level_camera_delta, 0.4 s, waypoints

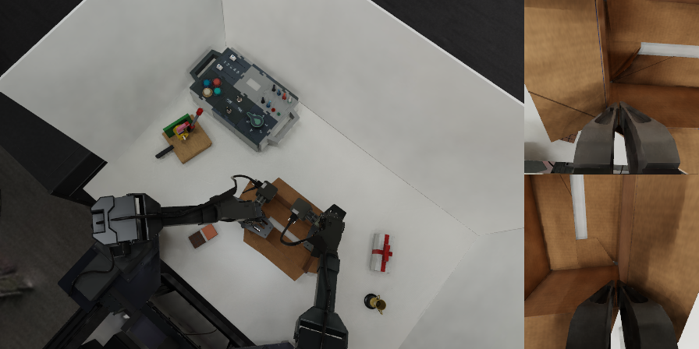R 188 1156 80, 1 100 -1, 61 0 79, 0. L -31 1157 113, -1 100 0, 79 0 -61, 0. Camera 1269, 1 98 22, 100 -1 0

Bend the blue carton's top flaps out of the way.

R507497492500502500500 L498497497500501500501
